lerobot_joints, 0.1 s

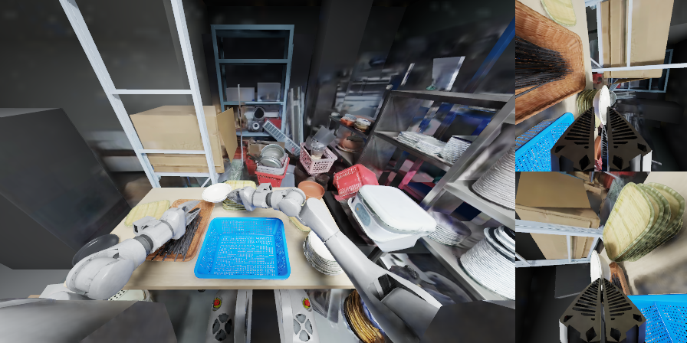R joints -60 -15 -27 -101 115 -27 -37, 410 163 198, 49 78 -39, -21 -33 -92, 2. L joints 113 9 -25 -137 -118 21 30, 326 288 215, 91 -19 -36, 36 -7 93, 27. Base. Camera -114 24 683, 84 0 -55, 0 -100 0
{"right_j1.pos": -60.3, "right_j2.pos": -14.9, "right_j3.pos": -27.3, "right_j4.pos": -101.5, "right_j5.pos": 114.8, "right_j6.pos": -26.8, "right_j7.pos": -37.3, "right_grip.pos": 2, "left_j1.pos": 112.9, "left_j2.pos": 9.5, "left_j3.pos": -25.5, "left_j4.pos": -136.9, "left_j5.pos": -117.6, "left_j6.pos": 21.1, "left_j7.pos": 30.3, "left_grip.pos": 23, "forward.pos": 0.0, "left.pos": 0.0, "turn_left.pos": 0.0}

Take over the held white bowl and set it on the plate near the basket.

{"right_j1.pos": -60.3, "right_j2.pos": -14.9, "right_j3.pos": -27.3, "right_j4.pos": -101.5, "right_j5.pos": 114.8, "right_j6.pos": -26.8, "right_j7.pos": -37.3, "right_grip.pos": 0, "left_j1.pos": 112.8, "left_j2.pos": 9.1, "left_j3.pos": -24.2, "left_j4.pos": -137.3, "left_j5.pos": -116.4, "left_j6.pos": 20.9, "left_j7.pos": 30.1, "left_grip.pos": 23, "forward.pos": -0.1, "left.pos": 0.2, "turn_left.pos": 0.0}
